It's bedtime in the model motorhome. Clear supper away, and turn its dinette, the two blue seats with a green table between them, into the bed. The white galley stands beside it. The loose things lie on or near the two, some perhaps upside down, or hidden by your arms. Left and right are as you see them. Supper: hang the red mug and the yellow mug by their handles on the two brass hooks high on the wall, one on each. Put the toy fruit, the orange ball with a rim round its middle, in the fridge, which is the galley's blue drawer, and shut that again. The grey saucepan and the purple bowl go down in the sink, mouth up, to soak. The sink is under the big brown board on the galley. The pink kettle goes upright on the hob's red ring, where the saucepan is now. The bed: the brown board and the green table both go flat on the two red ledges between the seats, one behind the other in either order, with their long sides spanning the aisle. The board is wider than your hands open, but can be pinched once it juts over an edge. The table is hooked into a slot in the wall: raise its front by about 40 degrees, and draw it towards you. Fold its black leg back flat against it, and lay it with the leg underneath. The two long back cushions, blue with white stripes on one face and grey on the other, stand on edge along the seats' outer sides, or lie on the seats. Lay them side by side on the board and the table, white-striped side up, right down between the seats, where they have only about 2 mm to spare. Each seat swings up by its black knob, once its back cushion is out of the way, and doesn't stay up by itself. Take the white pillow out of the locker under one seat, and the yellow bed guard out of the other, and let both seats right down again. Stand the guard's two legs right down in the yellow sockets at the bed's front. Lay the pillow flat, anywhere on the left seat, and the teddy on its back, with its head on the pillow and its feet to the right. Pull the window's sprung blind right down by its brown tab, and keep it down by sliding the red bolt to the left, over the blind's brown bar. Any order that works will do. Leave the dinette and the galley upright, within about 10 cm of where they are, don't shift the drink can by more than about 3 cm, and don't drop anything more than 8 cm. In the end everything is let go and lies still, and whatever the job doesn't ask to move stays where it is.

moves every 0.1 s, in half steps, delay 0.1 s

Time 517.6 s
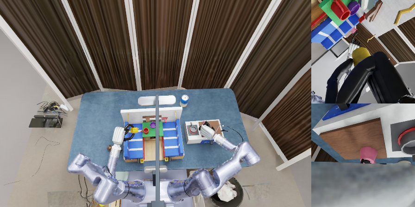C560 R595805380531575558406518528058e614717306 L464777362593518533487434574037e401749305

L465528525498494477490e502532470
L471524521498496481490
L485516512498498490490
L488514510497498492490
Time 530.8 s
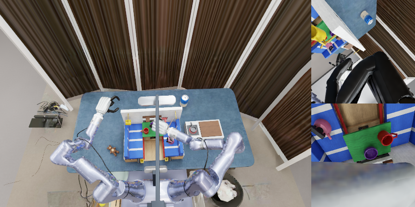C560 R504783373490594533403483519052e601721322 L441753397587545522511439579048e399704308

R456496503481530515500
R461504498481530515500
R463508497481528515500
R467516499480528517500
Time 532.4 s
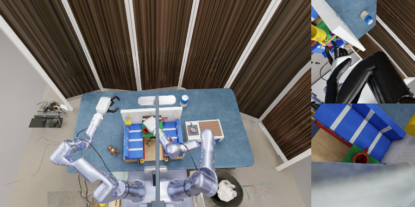C560 R487796374463593504441473576053e574742333 L441753397587545522511439579048e399704308

R496516500495506506500
R498514499494506504500e494506499
R500508500
R499504497
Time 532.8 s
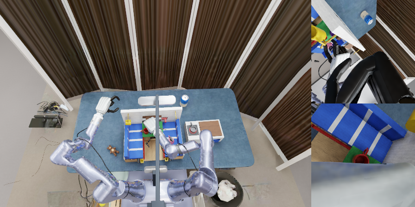C560 R486798374460591502445474579053e573744333 L441753397587545522511439579048e399704308

R499504497
R499504497
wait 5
R494524499
R489546499
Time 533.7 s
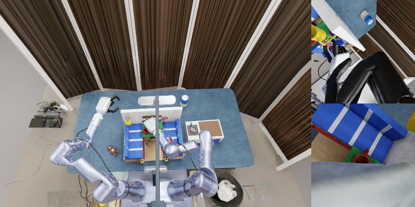C560 R486799374459591502445474580053e573745333 L441753397587545522511439579048e399704308

R495536497
R496526500
R495530502
R496524498
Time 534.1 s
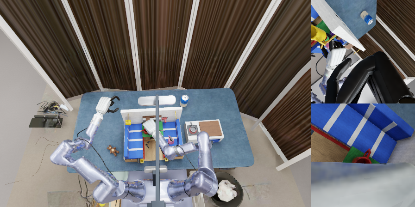C560 R484806374459591502445474580053e571749331 L441753397587545522511439579048e399704308

R498506499500500500460
R500500500502500501460
R500500500502500501468
R504500502500500500468
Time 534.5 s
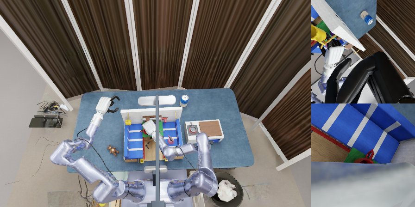C560 R484808373459591502445474579037e570751331 L441753397587545522511439579048e399704308

R504500502500500500468
R502470501
R500440500
R498452504
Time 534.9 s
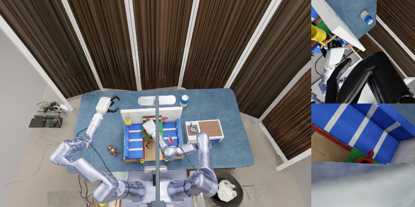C560 R484805373460592501445474579037e571749331 L441753397587545522511439579048e399704308

R501484503
hold
hold
hold
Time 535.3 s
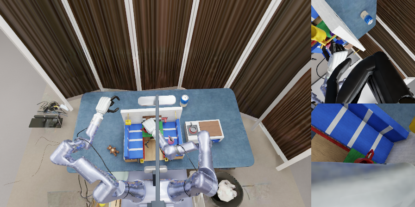C560 R484801373459591502445474579037e572747331 L441753397587545522511439579048e399704308

R517486493512502513490
R535476484521502524490
R549478478524504528490
R547474479526502529490
R545474478526502529490
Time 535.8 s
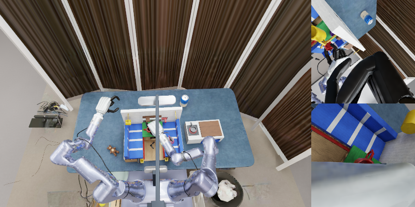C560 R491796371444582515453454575037e582754324 L441753397587545522511439579048e399704308

R547474479527502527490
R549472478524502528490
R551470479523502530490
R554462478518502531490
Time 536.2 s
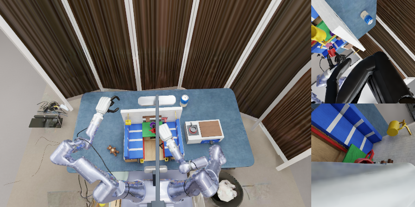C560 R501790366428563529467432566037e592760314 L441753397587545522511439579048e399704308

R556458477512500533490
R561452481501496534490
R562450484493492532490
R556452490487490529490
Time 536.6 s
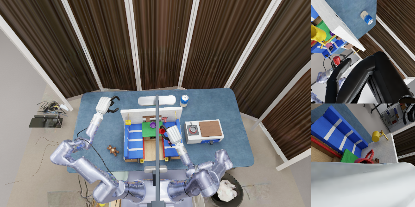C560 R512780362413541529485424563037e600758307 L441753397587545522511439579048e399704308

R552458495482490527490
R550472503481492529490
R551488510481494529490
R551510523484500528490
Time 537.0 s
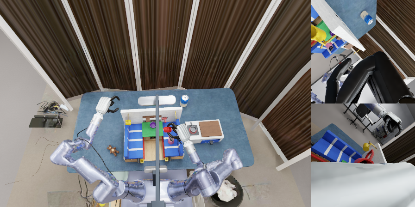C560 R522772361404521518498431572037e607749306 L441753397587545522511439579048e399704308

R550524534485504530490
R544536538486506529490
R536538536490508524490
R527534531492508521490
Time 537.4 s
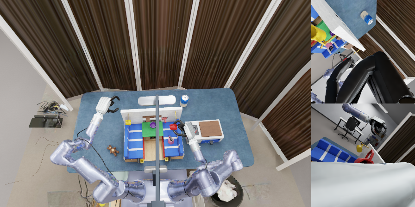C560 R532777368402502518513440579037e607750304 L441753397587545522511439579048e399704308

R514518516496504509490
R512514513496502507490
R512516515496502512490
R512520515496504509490
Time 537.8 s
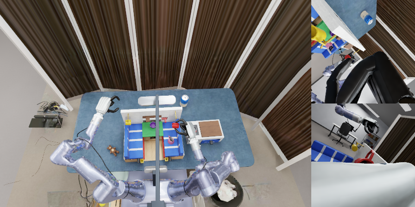C560 R536781372402493521521445581037e605755304 L441753397587545522511439579048e399704308

R510516512496504509490
R509512509496502507490
R507512508497502505490
R507510508497502505490
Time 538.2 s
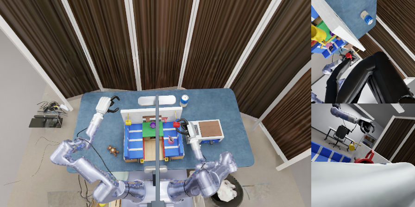C560 R538784375403488523526448582037e603758304 L441753397587545522511439579048e399704308

R507510508496502507490
R507510508497502505490
R503508504
hold
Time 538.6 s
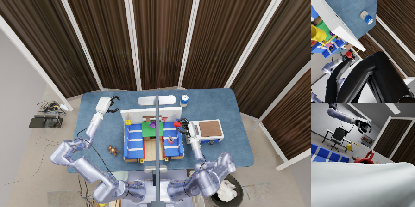C560 R539786376404485524528451582037e602759303 L441753397587545522511439579048e399704308

hold
hold
R499502506
R498502513
R495502515
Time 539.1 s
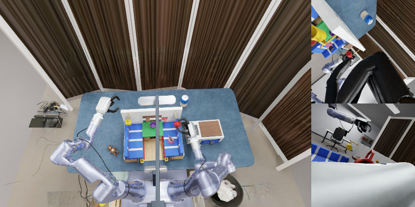C560 R539786377404485525529451582037e602759304 L441753397587545522511439579049e399704308

R493500514
R495500511
R496502512
R496504513
